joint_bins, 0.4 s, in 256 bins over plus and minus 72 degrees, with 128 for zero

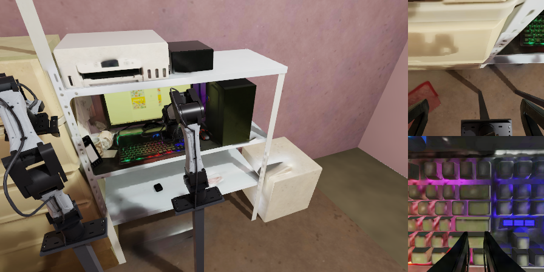R joints 3 101 59 -24 0 3, 388 -212 40, 40 2 -92, 0 -100 -3, 18. L joints 20 63 92 -91 11 19, 195 270 317, 49 -1 -87, -2 -100 0, 98. Camera -603 -35 742, 78 -29 -55, -35 -94 0

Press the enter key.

120 89 109 124 127 125 235 128 128 128 128 128 128 255
